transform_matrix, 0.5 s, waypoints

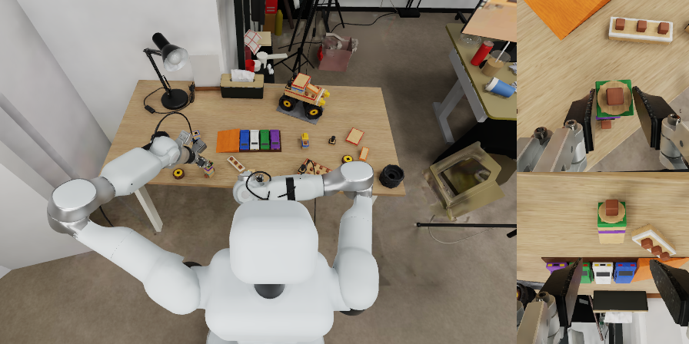R 526 71 88, 71 2 -70, -3 100 0, 59. L 576 259 105, 41 -32 -85, -60 -80 2, 30. Camera -171 20 1177, 55 2 -84, 2 -100 -1
right matrix: -0.704 -0.031 0.709 0.526 -0.023 1.000 0.021 0.071 -0.709 -0.001 -0.705 0.088; gripper: 0.059
left matrix: 0.686 -0.604 0.407 0.576 -0.509 -0.797 -0.325 0.259 0.520 0.015 -0.854 0.105; gripper: 0.030

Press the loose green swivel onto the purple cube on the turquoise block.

right matrix: -0.704 -0.030 0.710 0.526 -0.021 1.000 0.021 0.071 -0.710 -0.001 -0.704 0.088; gripper: 0.058
left matrix: 0.693 -0.602 0.397 0.578 -0.517 -0.798 -0.309 0.267 0.503 0.009 -0.864 0.100; gripper: 0.019
